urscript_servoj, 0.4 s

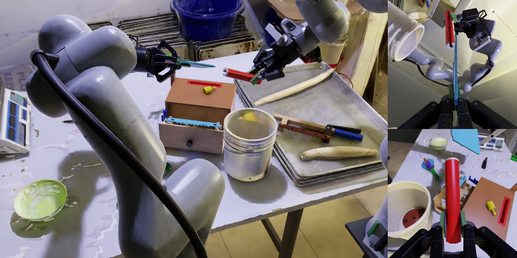R joints -4 7 7 -126 65 115 -134, 531 -88 256, 0 84 -55, 99 7 12, 27. L joints 40 40 -39 -95 -52 76 -5, 534 132 345, -43 -90 -1, 59 -29 76, 4. Camera -482 407 966, 74 -22 -64, -29 -96 -1
servoj([-0.0646, 0.1307, 0.1169, -2.1946, 1.1424, 2.0096, -2.3463]) # right
rq_move(177) # right
servoj([0.6920, 0.6899, -0.6773, -1.6552, -0.9023, 1.3336, -0.0851]) # left
rq_move(242) # left

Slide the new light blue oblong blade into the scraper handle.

servoj([-0.0672, 0.1367, 0.1208, -2.1897, 1.1440, 2.0136, -2.3499]) # right
rq_move(254) # right
servoj([0.6492, 0.7373, -0.6697, -1.6491, -0.9198, 1.3466, -0.1328]) # left
rq_move(254) # left
